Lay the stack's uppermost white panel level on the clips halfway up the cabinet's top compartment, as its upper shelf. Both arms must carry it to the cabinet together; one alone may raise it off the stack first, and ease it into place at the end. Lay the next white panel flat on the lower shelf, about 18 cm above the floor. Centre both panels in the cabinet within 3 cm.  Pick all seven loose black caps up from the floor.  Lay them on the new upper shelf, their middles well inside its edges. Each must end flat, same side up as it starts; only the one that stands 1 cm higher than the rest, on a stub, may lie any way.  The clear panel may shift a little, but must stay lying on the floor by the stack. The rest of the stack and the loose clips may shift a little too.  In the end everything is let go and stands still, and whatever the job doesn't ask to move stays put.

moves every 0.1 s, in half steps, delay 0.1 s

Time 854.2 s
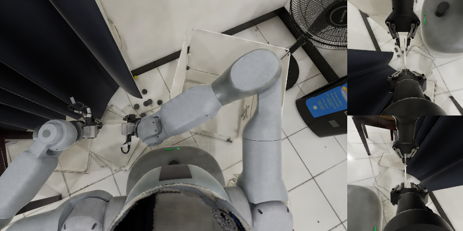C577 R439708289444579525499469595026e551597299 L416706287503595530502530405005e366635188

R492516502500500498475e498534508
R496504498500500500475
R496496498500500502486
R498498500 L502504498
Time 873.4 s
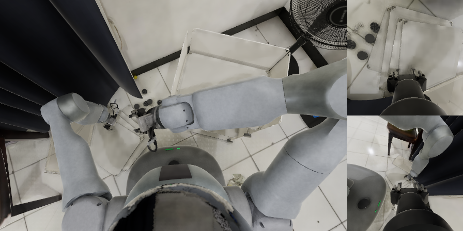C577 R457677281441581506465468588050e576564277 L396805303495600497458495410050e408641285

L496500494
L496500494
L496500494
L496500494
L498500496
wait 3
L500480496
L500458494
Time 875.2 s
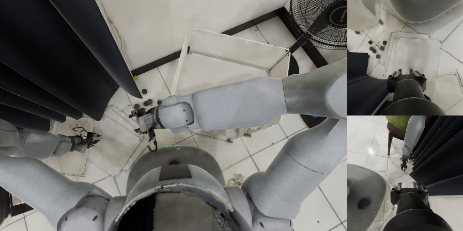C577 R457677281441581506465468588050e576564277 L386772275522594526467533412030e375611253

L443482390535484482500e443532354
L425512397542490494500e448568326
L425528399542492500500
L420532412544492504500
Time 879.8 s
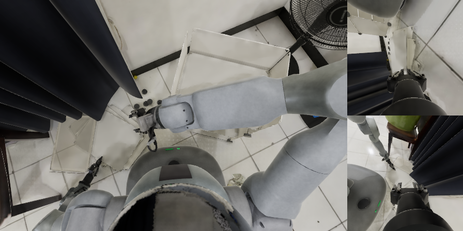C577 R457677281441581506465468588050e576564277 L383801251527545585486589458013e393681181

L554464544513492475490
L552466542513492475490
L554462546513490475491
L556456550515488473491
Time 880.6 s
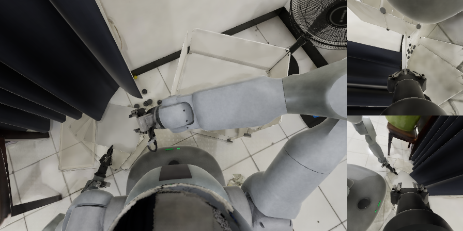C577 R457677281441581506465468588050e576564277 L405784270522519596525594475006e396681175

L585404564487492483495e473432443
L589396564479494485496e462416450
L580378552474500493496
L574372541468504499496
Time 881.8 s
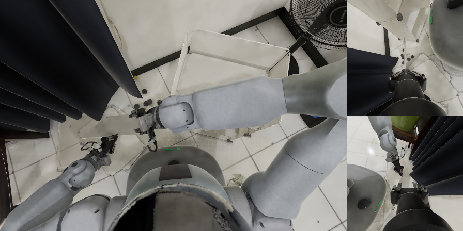C577 R457677281441581506465468588050e576564277 L426731280519577560521557420005e373624169

L442396497487486475496
L445402480479488483496
L469424481478494495496e519506477
L481450483478498505496e496508504
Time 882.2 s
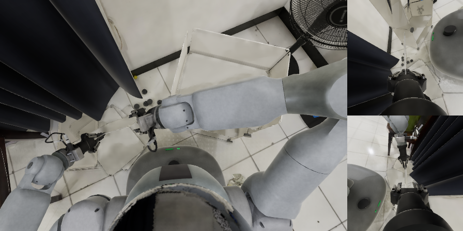C577 R457677281441581506465468588050e576564277 L417711277528581551537540416005e383622154

L502468490484502505496
L504480496490502506496
L506490498
L506494500
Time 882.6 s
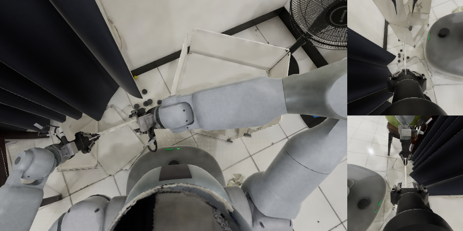C577 R457677281441580506465468588050e576564277 L415705274525588542536531412005e382622156

L504498500
L504498500
L504498500
L504498500
L504498500
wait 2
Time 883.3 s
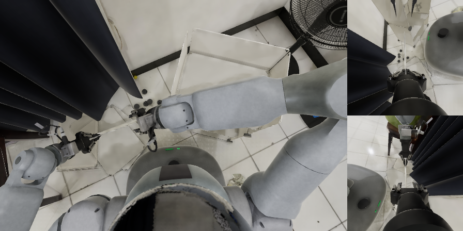C577 R457677281441580506465468588050e576564277 L416705274525588541536531412005e382622156

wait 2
R496512502498498506490
R490526506494496510490
R492548510491494514493
R489556517491494518500e522584555
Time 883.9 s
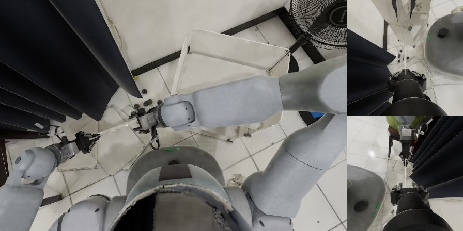C577 R454680282436577502464467587042e577569281 L416705274525588541536531412005e382622156

R485566515491496516500e515592557
R474562511491498514500
R466556506494498508484
R460552500498498502484
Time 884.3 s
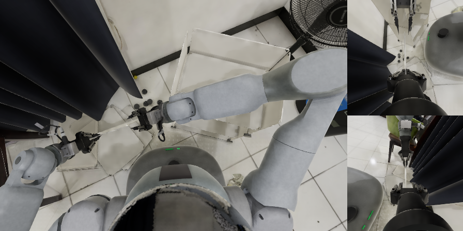C577 R450691284427568496465468588038e578585291 L416705274525588541536531412005e382622156

R464538496500498500489e473554529
R474528495e489552523
R484508499500500500475
R494500502500500500475
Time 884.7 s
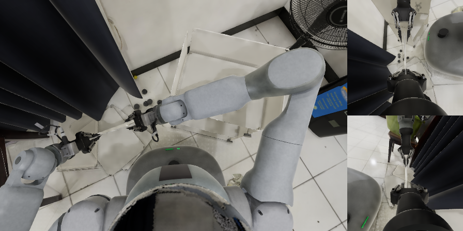C577 R444699284427568495464469588020e573594297 L416705274525588541536531412005e382622156

R498500498500500500486
hold
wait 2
L500500498500500500518
L500500500500500500518
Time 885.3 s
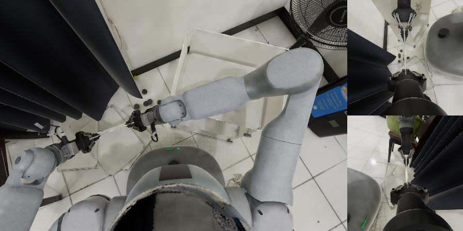C577 R444699284427568495464469588005e572595297 L416705275525587542536532412006e382622156

L500500500500500500514
L500500502500500500505
hold
hold
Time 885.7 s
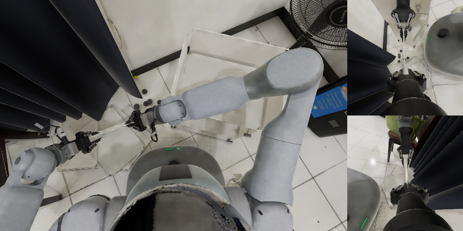C577 R443699284427568495465468588005e573595297 L416705274525588541536532412021e382622156

hold
R512496497498500502497 L504496496502502494500
R526492495496498506497 L510494492503504488500
R550490492492496510497e577522487 L513488481505504480500
R568490491489498513497e597528480 L519482475507508474500
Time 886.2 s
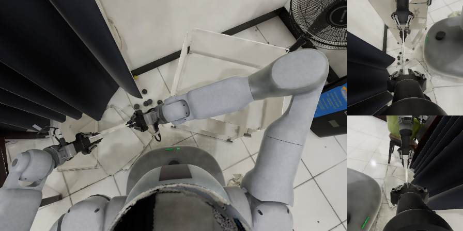C577 R446697283425565493464469588005e578596296 L419703273532585542535531411022e384623153

R578488491487498517497 L519476469507508470500
R582486488487496517497 L520472465506508466500e537520466
R584490490485498517497 L518470465506508466500e535522470
R582490490485498517497 L518468465508506466500
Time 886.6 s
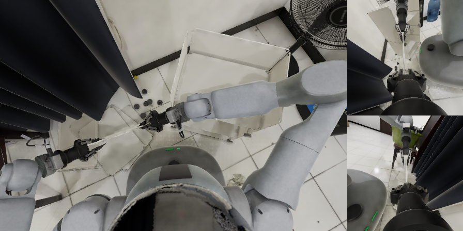C577 R461694280418555484464472589005e597600290 L425697266555572542534527410022e391625146

R580494488487498515497 L518466465508506466500
R574494489487498515497e582536446 L518466465507506468500
R560496489489500513497e566534453 L513470471505504474500
R548496498490502510497 L511474475503502480500
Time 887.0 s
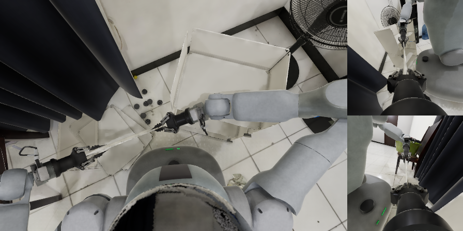C577 R475692277413543476463477590005e613606280 L430689258573554542535523409022e396626142

R534496498494500508497 L507482484503502486500e498470500
R526502499496500506497 L505488488501502488500e492462504
R514502497 L500496494500500494478
R506502500 L498502498500498500478
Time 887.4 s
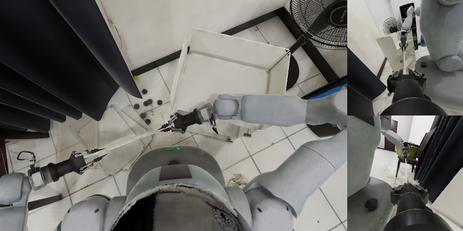C577 R481691276411537474464478591005e619609275 L432685255579545542536522409017e396623142

L498502500500498500488
hold
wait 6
R500500500500500500527
R500500500500500500527
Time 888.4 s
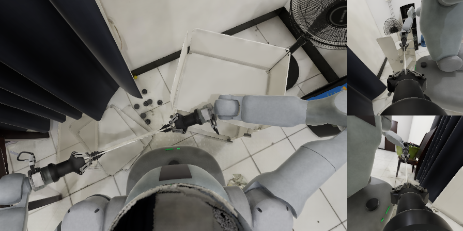C577 R482691276411537474465478591007e620609275 L432685255579545542536522409005e396623142

R502502498500500498520
R502502498500498498505
R502504494
R502504494
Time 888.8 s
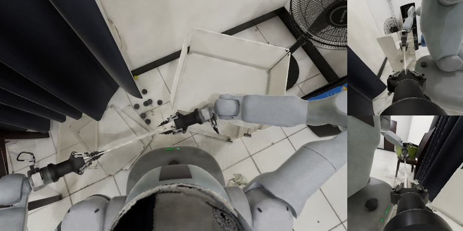C577 R482691277411537475465478591029e620609274 L432686255579545542537522409005e396623142

R500504494
R518496501
R538486506
R569470523506502500500
R589456530510504500500 Le494488504
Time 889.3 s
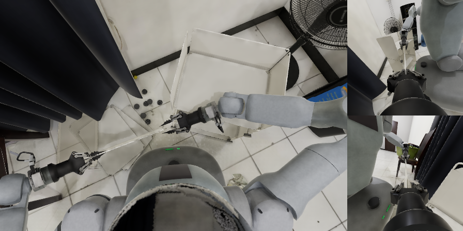C577 R487688278411538474464478591029e624608268 L432686255579545542536522409005e396623142

R604438537518508499500 L516508507502506498496e479494517
R612426541524512501500 L531518515504514498496
R608414545532516503500e572572319 L555532524508522496496
R602408547538518502500 L571540531510526494496
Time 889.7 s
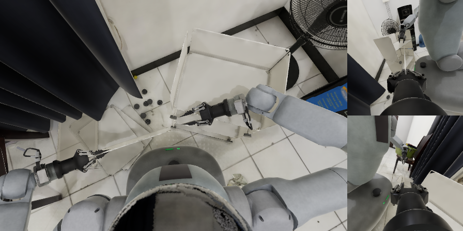C577 R509675286410541485469465588029e638611241 L437688257582543538530523408005e391623147

R600400544544520504500 L587540524512530493496
R602400541546524504500 L593540518514532493496e442554583
R611406529540530504500 L598536506516532493496e453554578
R619412521538534504500 L600532500518530495496
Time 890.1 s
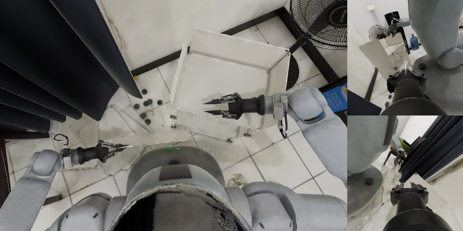C577 R531656295410541511482439577029e642636209 L455697261590536523511532406005e377632163

R628426502530542505500 L601526485518528495496
R636440486522546505500 L603520475518528495496
R637444478518542499500e431562401 L602514461518524497496e486536549
R639444476514538491500e452518422 L600508453518522497496e499548528
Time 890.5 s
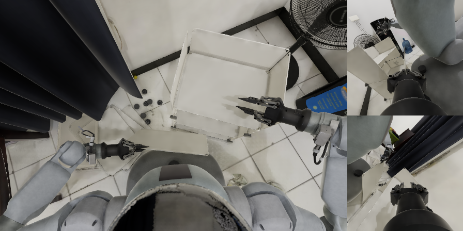C577 R557641294416534543504425566029e630662186 L475703259594533509493544411005e370638179

R639440476511534485500 L600500451520520495496
R637436476509530482500 L596500448520520497496
R625436476507526480500e509460480 L598498448520520497496
R615438481505522480500e517434467 L600498451524520497496
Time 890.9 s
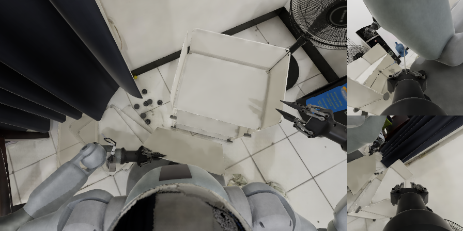C577 R584629289432538563510420559029e625663177 L495705249595532500481557420005e372649182

R595450484503516482500 L596502462526518499496e552600490
R577456487501512484500 L593504470526518501496
R554470490499508488500e505438470 L564506493524512503496
R538478494500506492500e501454476 L538506510522506505496
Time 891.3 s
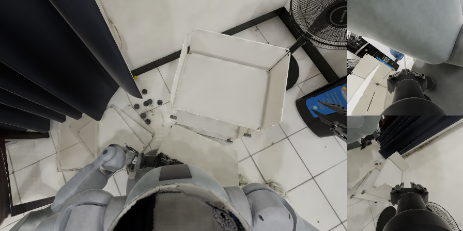C577 R602620286443543570507418557029e627651171 L513707242594534494470570435005e381668181

R518490497 L515510517516500507496
R506498498 L509504518510498504496
Re493478480 L503502512506500502496e495500512
Re493478480 L502500504e491494512
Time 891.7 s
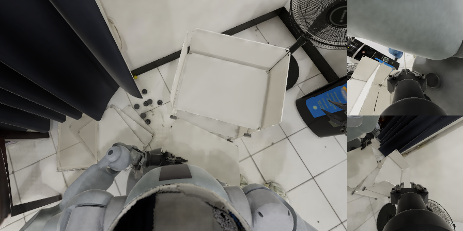C577 R605617285446544571506417556029e627646168 L517709245593538497467575443005e385674182

R504506498
hold
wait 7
L501506514506496502496
L503512528510494504496
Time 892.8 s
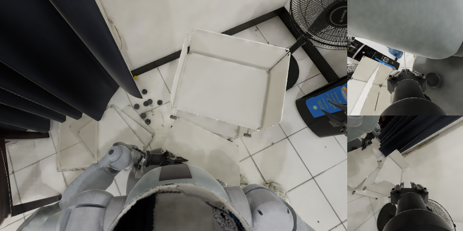C577 R606618285446545571506418556029e626643166 L517709246592538497467576444005e385674183

L516514533506490498496
L526516539504486492496
L528524539504486490496e530528493
L526530539504488490496e526526501
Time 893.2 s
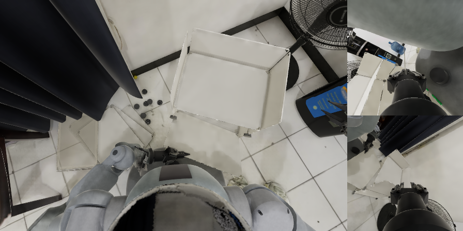C577 R606618285446545571506418557029e626643166 L520712253593536507473580446005e390679181

L520542541508490490496
L518548545511492487496
L514560555514494489496e527536529
L513566563516496489496e520536549
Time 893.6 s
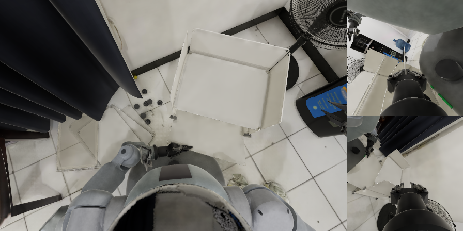C577 R606618285446545571506418557029e626643166 L525720263595527516484586451005e397686182

L513568565516498493496
L517568567514498495496
L517562573516498493496e527536569
L515562573514498495496e518528581
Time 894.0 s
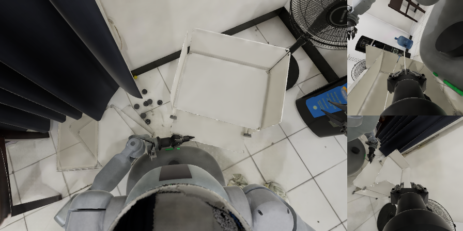C577 R606618285446545571506418557029e626643166 L528732277596518520490592463005e404694192

L513568571514500497496
L519562573514500495496
L517558569510500498496e526518581
L513552563510500498496e514506585
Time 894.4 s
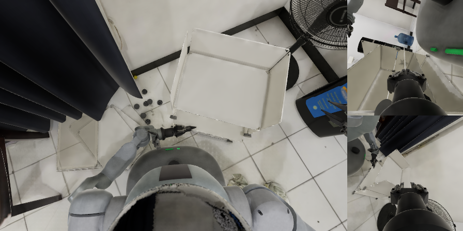C577 R606618285446545571506418557029e626643166 L532744292597512522494596474005e410700207

L506542544508500500496
L505532530504498502496
L505516514e497496528
L502502508e491494522
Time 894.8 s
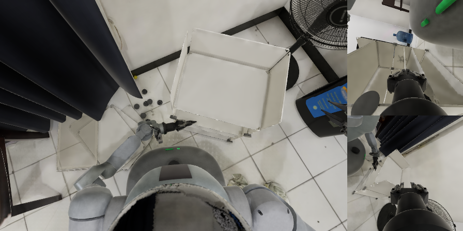C577 R606618285446545571506418557029e626643166 L534751301597510523495598479005e413701218

hold
hold
hold
hold
L500498500500500498514
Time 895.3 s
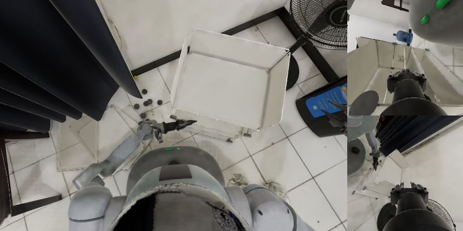C577 R606618285446545571506418557029e626643166 L534751301597511523494598479005e412700220

L500498500500500498510
L502502500500500500507
hold
hold
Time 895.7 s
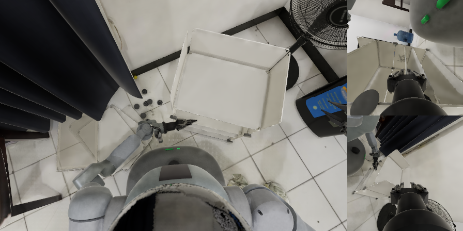C577 R606618285446545571506418557029e626643166 L534751301597510523495598479014e412700220

hold
L500508498500502508518
L500514496503502514518
L498516496505504520512e471482521
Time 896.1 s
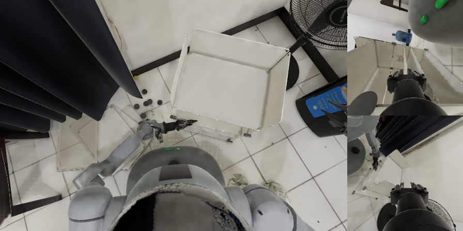C577 R606618285446545571506418557029e626643166 L534752301596513523491597479024e411700221

L498524494507506528500e465476528
L496528492510506536500
L500530490508506538500
L495524488508506534500
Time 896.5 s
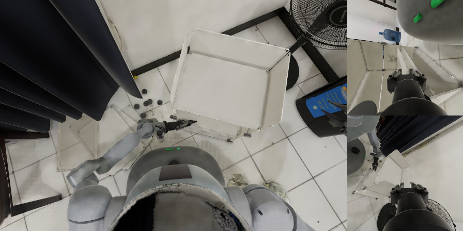C577 R606618285446545571506418557029e626643166 L532759300591535521468594484031e406697224

L490518492509506530500e483486517
L457508488505504516500e460474506
L431496483
L423490483
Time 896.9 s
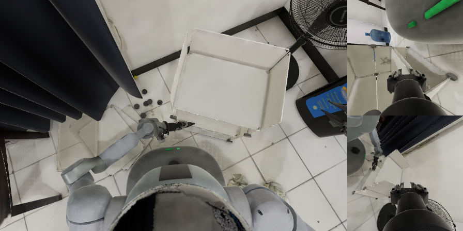C577 R606618285446545571506418557029e626643166 L527762298585548520453588490031e401693225

L439474485
L462470490
L472480493
L488488495
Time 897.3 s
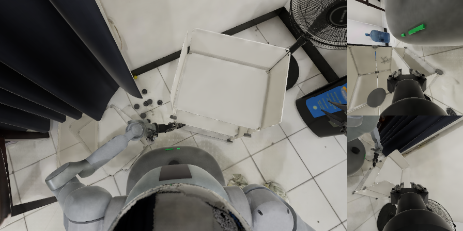C577 R606618285446545571506418557029e626643166 L515759296585548520453587489031e392687222

L494496498e490490504
Le494492506
hold
hold
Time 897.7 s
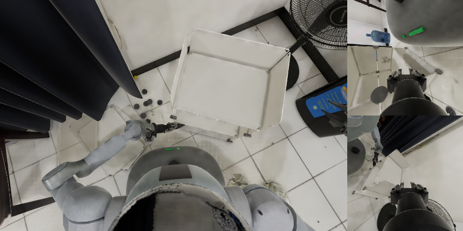C577 R606618285446545571506418557029e626643166 L514758295585548520453588489031e390685222

hold
hold
L484496491496498500522
L469490485492496498522
L467498475480492499515
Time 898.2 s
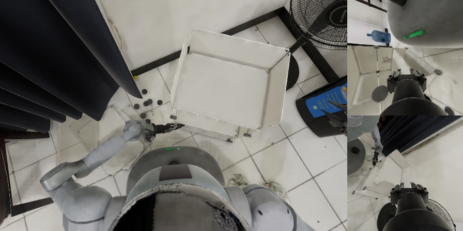C577 R606618285446545571506418557029e626643166 L512757294585548520454588487044e389684221

L473506469468490497500
L478514465462488496500
L477524471460484496500
L463532484460482498500e488486499
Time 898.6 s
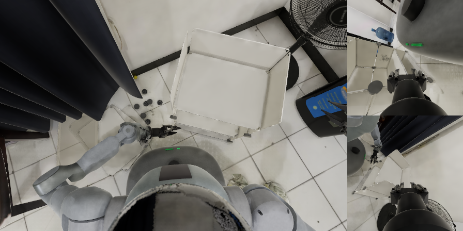C577 R606618285446545571506418557029e626643166 L507758287585550515459583462053e385681218

L448538498462478500500e486484503
L433544513464476504500
L429546515462476502500
L419546528464472504500
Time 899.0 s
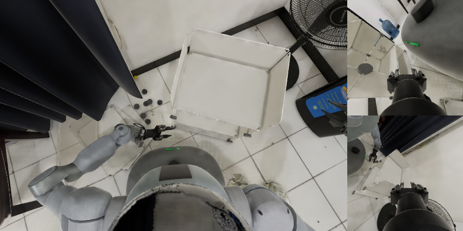C577 R606618285446545571506418557029e626643166 L497765287584553514469568433053e383678218

L412548536466472504500
L410546538466472504500
L404550542466470506500
L402550544466470506500
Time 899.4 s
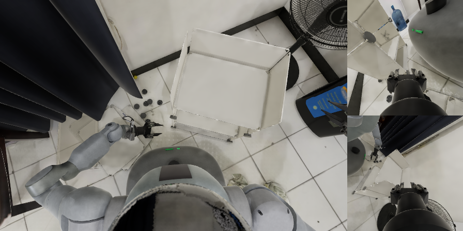C577 R606618285446545571506418557029e626643166 L481774293580558516484546413053e382677219

L402552546466470506500
L406556548466468506500e521522511
L410560548466468506500e529530515
L420564546468470503500
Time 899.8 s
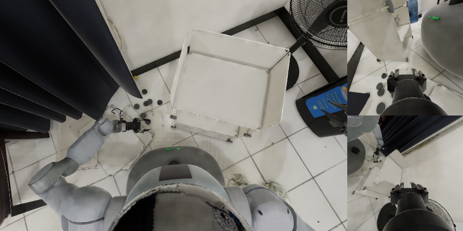C577 R606618285446545571506418557029e626643166 L462784302574564517503522403053e385679222

L426568543470472503500
L448570536478478503500
L467572527484484503500
L489556515490490502500
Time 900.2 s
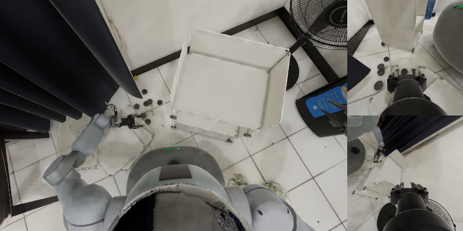C577 R606618285446545571506418557029e626643166 L450798310570569517520504402053e392685229

L498540506494496502500
L498522500
L498508498
L498504496
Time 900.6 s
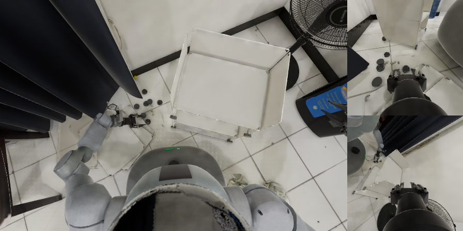C577 R606618285446545571506418557029e626643166 L450804312569570517523501403053e398689234

L500502496
L500502496
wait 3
L508512500
L516524501
L520526501
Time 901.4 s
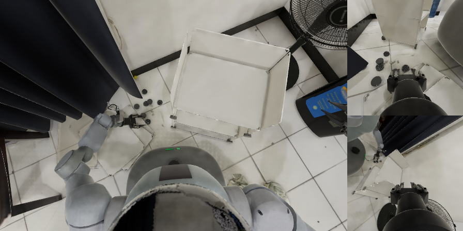C577 R606618285446545571506418557029e626643166 L451806312569570517523501403053e399689235

L516524501
L506514502500500500475
L502506502500500500475
L496502502500498500483
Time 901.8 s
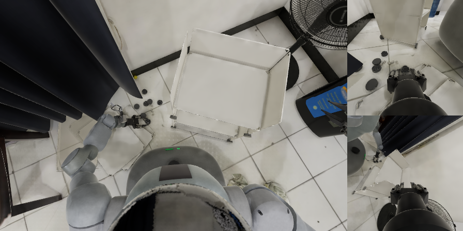C577 R606618285446545571506418557029e626643166 L454809312570570517523500403041e403691237

L498500500500500500493
L498500500500500500493
L500500500500500500493
L498480500
L494462498
L476432495
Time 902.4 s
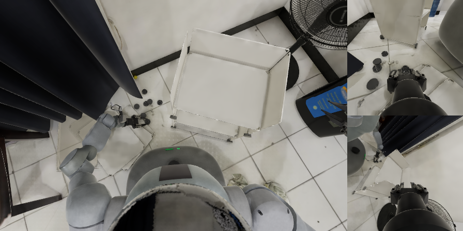C577 R606618285446545571506418557029e626643166 L453807312569571516523500403036e400690235

L460410490
L485388483500500500490
L525374475500500502490
L569366469502502500490e445450436
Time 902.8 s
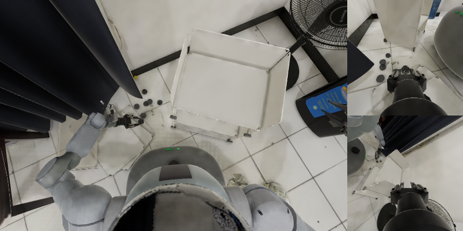C577 R606618285446545571506418557029e626643166 L446789308567572516525499403036e386680226

L579368468500502500490e460458448
L587370472500504500490
L583372474500502500490
L583376472
